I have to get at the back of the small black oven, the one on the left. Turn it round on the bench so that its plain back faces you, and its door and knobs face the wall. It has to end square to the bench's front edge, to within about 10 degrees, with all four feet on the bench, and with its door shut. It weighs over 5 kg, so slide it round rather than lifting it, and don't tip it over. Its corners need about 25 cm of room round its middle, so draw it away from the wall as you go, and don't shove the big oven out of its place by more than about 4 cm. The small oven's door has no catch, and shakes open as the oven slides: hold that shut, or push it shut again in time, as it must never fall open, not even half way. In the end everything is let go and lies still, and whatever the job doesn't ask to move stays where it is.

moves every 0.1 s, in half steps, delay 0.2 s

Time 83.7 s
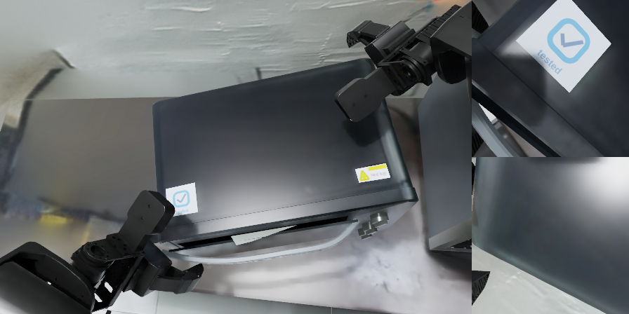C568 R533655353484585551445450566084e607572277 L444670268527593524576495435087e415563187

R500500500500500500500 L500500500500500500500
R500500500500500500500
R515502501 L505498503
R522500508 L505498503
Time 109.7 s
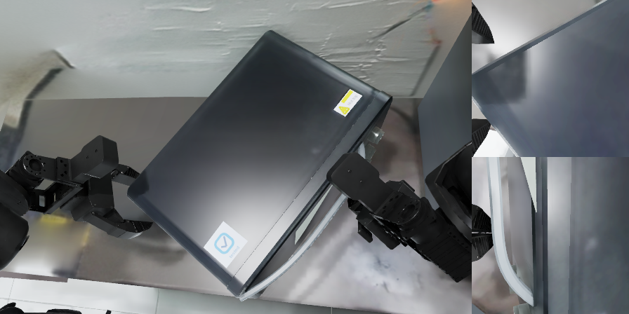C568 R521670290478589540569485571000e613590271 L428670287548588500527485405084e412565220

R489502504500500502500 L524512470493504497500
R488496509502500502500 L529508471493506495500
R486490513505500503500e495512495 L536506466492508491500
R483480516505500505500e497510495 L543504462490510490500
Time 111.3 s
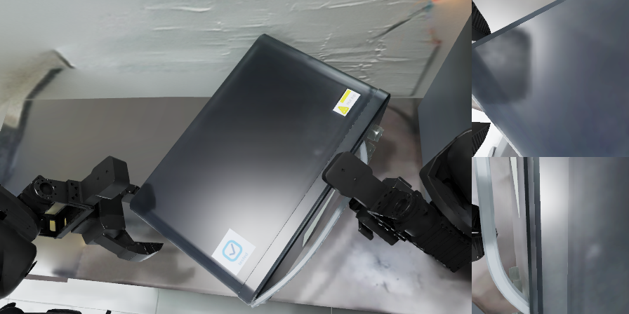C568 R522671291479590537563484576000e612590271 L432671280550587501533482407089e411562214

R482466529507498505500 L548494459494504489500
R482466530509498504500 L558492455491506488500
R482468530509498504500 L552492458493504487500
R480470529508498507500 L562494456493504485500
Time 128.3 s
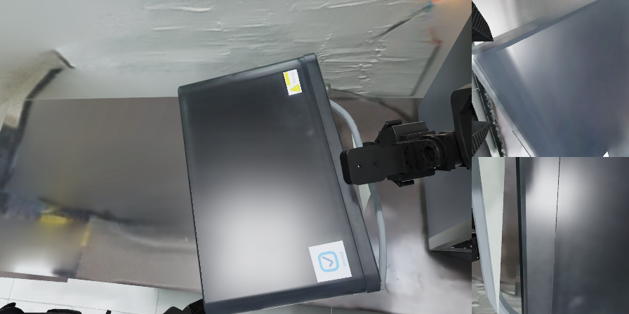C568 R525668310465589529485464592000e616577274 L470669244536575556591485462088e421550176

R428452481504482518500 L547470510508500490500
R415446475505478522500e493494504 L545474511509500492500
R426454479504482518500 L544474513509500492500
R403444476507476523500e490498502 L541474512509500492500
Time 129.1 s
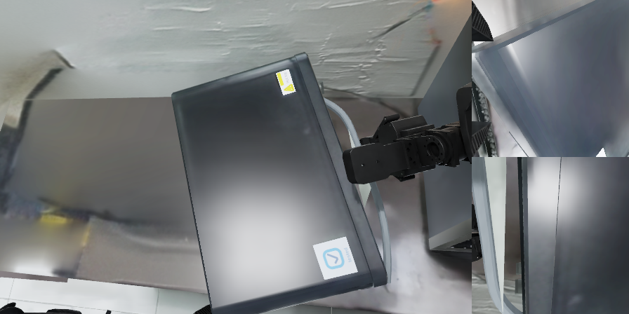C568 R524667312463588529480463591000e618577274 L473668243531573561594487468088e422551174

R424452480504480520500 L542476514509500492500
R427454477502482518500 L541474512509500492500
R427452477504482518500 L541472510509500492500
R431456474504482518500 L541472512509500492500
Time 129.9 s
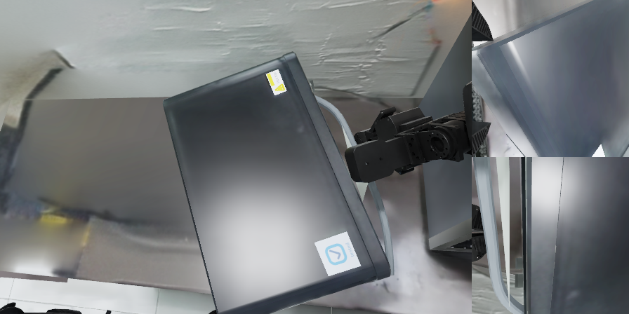C568 R522665314459586529475459588000e619576274 L475667242525571565596490475089e423554171

R415452465502476520500e492498502 L535474513507500492500
R428458469504480518500 L537474512507500492500
R432460468502480518500 L537474512507498492500
R412450464503476522500e492502502 L534476513507498492500
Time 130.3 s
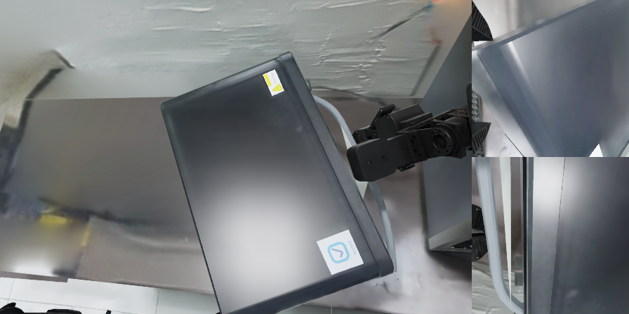C568 R523665314458586528472458587000e620576274 L478666242523571567597489478089e424555169

R426456469504480518500 L536478517505500493500
R430458468501480516500 L536480517505500493500
R414450461502476520500e490500502 L537476512507500492500e509508486
R430458468504480518500 L537472508507500492500e511504483
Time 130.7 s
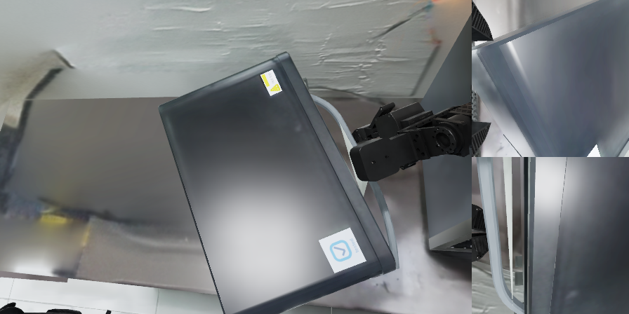C568 R522665315456586527469457585000e621576273 L478666242520571567598490482089e425556168

R433458465502482518500 L537472510506498490500
R435460465501482516500 L538478516506498490500
R433464465501480514500 L539478518507500492500
R435464465499482515500 L536476515507504492500
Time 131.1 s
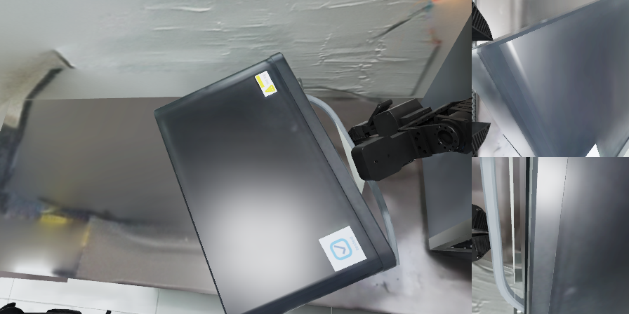C568 R521663316453584528467455583000e621576273 L479666241517571568599490487089e426557166

R439460462501484514500 L535472509506506490490
R439460462501484514500 L535472509506506490493
R441462462499486515500 L534476515506504490494
R426454452499482516500e490500502 L532476518506506490500
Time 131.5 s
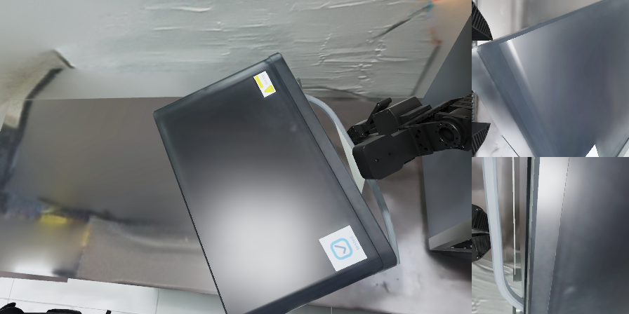C568 R520663316453584527466455582000e621576273 L480665241516571569599490487088e427557165

R440462460501486514500 L530478516505506493500
R500500500500500500500 L500500500500500500495
L500500500500500500505
R493494495 L502496502
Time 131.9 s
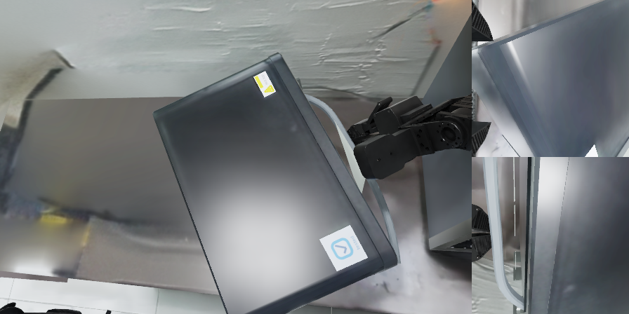C568 R520663316452584527466454582000e622576273 L480666241516571568599490487088e427557165

R493494495 L502496500
R493496495 L502496502
R493496495 L504496501
R493496495 L504496501
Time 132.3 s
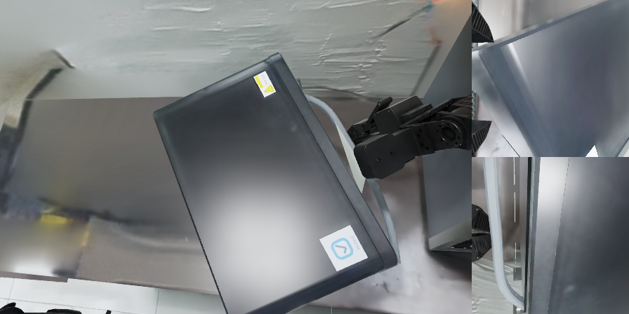C568 R520663316452584527466454582000e623575273 L479665241516571568599490487086e427554166

R493496495 L504496501
R493496495 L504498501
R493496495 L504498501
R493496495 L504498501
R493496495 L504498501
R493496495 L504498501
R509468502 L470474484493508508500
R524440509 L435448465485516516500
R519436514500508502514 L422452472484518522500
R513452512496518501509 L426464487487520523500
R502468502496514499507 L446476497491516516500
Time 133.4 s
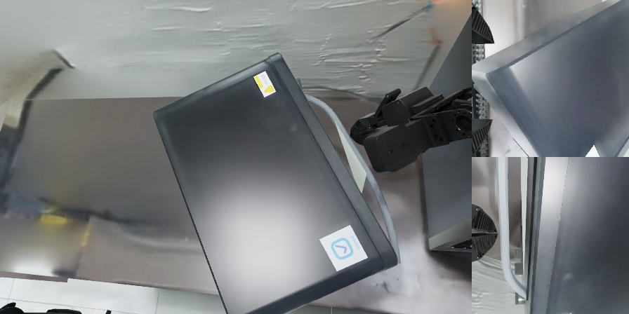C568 R524653317452584527469456584005e625572273 L468657237516578561597498477084e428538170

R502474508496516499508 L448480513494518518500
R501478506494520499507 L443480529492524520500
R499484504496516501506 L457484528497520515500
R500488500494516501510 L461486537499520515500
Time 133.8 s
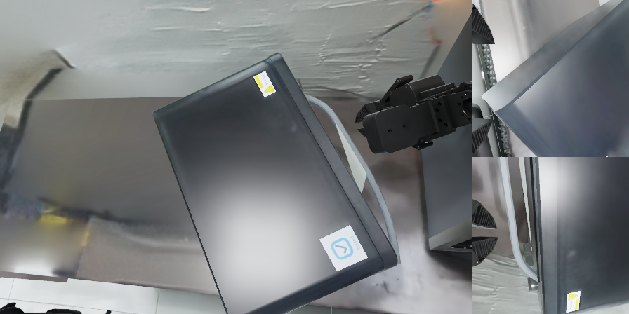C568 R524649318456585528479459589012e625571273 L459654239515583554593506464084e430527174

R502490502492520500509 L454488543495524515500
R498488502496514501506 L461486539499520515500
R501490504496514501511 L462488543499520515500
R507494503494520499509 L460490552497524515500
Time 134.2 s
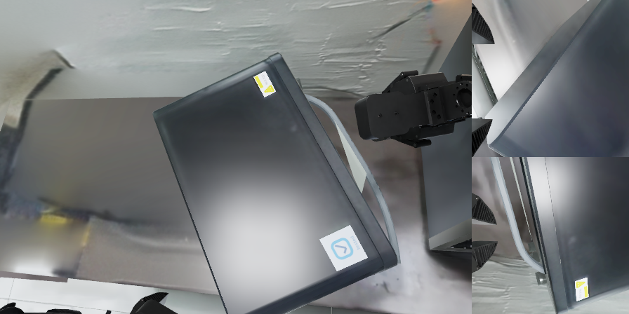C568 R524646318459586530489463592021e622572274 L452651247516585551586514450084e430523178

R501492504494516499507 L466490550501520512500
R502494498494516501510 L470492551501520512500
R507494496494522501509 L468494558499526515500
R505498493494516499507 L473492553501522512500
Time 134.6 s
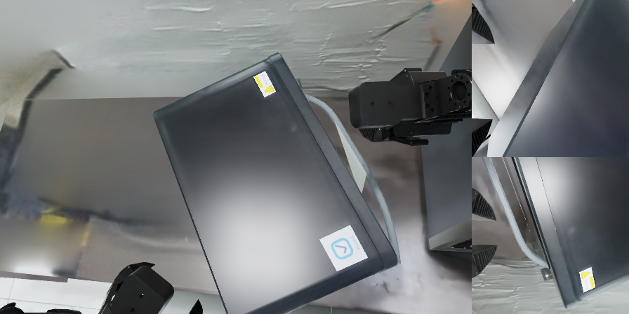C568 R525645317463588531503468595033e619576274 L446649258517587546573520435084e428523183

R502496479494516501510 L473492553501520512500
R509496467494522499509 L472492561499526513500
R503498467494514501506e489516498 L478492552500520510500
R499496457495516503510e489526494 L477494554501520512500
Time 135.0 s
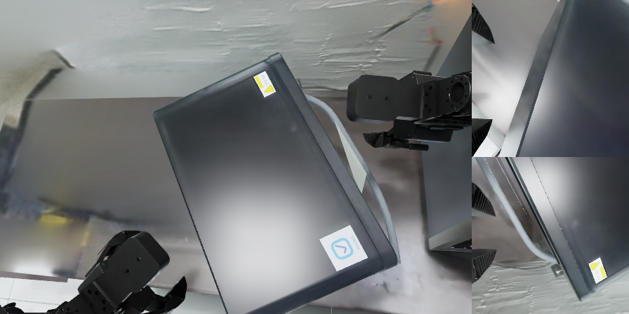C568 R527644313468589532514471595042e617581273 L442647267518589543561524424084e424525187

R517494453496524499509 L479494562499528515500
R503500458492514502507 L482492551500520510500
R508500459494514501510 L484494550500518510500
R512498442494520499508e515488503 L482496561497526513500
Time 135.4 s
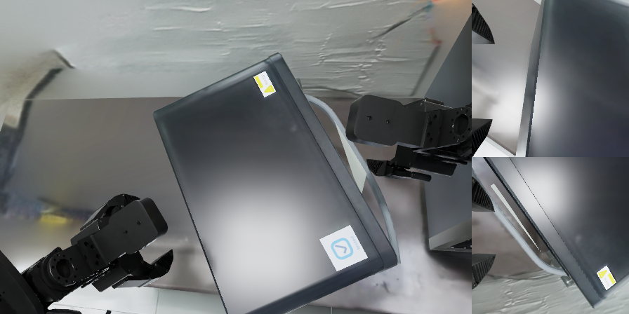C568 R527643303470590532526476593053e615586272 L438646279517590539544528415084e420530195

R508504453494516499506e520468508 L489494552500520510500
R519504463497514497509 L487494554502518510500
R515500446496516499507 L489496562498526511500
R510504453498510498505e517476504 L489494555500520508500
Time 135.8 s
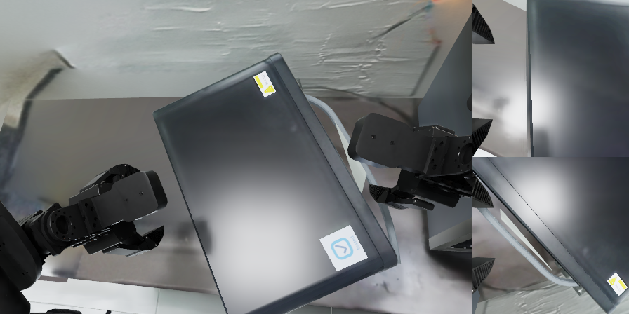C568 R528642292473591531538480590062e617584272 L436645289517592534526529408084e417535201

R511502455498510498508e517472504 L491494555500518508500
R515498446498514498507 L492496565498526511500
R512504452498510498505 L495494560500520508500
R509504449496508499508e509478504 L492494559500518508500
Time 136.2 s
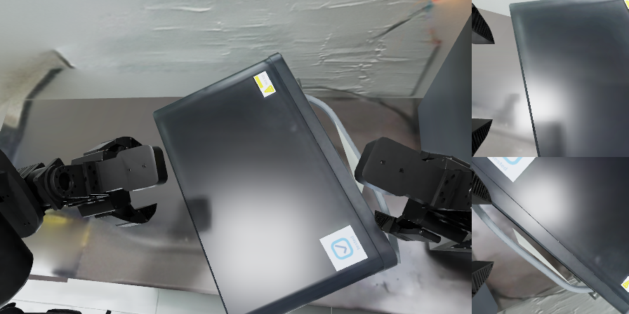C568 R529642282475592532546482587069e620581272 L435645300516594530509529405084e414541208

R510502443496512499507e508470507 L492496567500526510500
R510500453498508498505 L495496560501520506500
R510504451496510499507 L492496559499518506500
R510502443496514501506e499482504 L492494569498526509500
